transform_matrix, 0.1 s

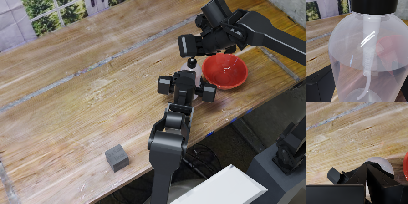R 382 -154 226, 60 15 -78, -17 -94 -31, 0. L 389 -155 91, 67 -70 -25, -72 -69 0, 60. Camera -187 364 1021, 49 -31 -81, -55 -84 -1
right matrix: 0.781 -0.166 0.603 0.382 -0.316 -0.936 0.151 -0.154 0.539 -0.309 -0.784 0.226; gripper: 0.000
left matrix: 0.179 -0.723 0.667 0.389 -0.181 -0.691 -0.700 -0.155 0.967 0.004 -0.255 0.091; gripper: 0.060

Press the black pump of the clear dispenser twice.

right matrix: 0.780 -0.169 0.603 0.385 -0.321 -0.935 0.153 -0.153 0.538 -0.313 -0.783 0.213
left gripper: 0.020
